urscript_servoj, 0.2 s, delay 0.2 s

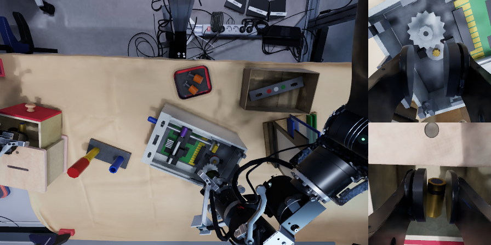R joints 39 62 -44 55 73 2 -56, 352 -462 93, 34 -9 -94, -20 -98 2, 16. L joints -72 -20 73 65 -68 -6 76, 445 75 143, 21 -22 -95, -72 -70 0, 25. Camera 148 1 553, 32 -1 -95, -1 100 -2
servoj([0.6792, 1.0786, -0.7707, 0.9660, 1.2732, 0.0330, -0.9810]) # right
rq_move(209) # right
servoj([-1.2492, -0.3525, 1.2655, 1.1280, -1.1873, -0.1003, 1.3256]) # left
rq_move(183) # left

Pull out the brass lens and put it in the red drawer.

servoj([0.6304, 0.9651, -0.7079, 0.8048, 1.1930, 0.1177, -0.9124]) # right
rq_move(255) # right
servoj([-1.2503, -0.3529, 1.2662, 1.1237, -1.1800, -0.1017, 1.3228]) # left
rq_move(181) # left
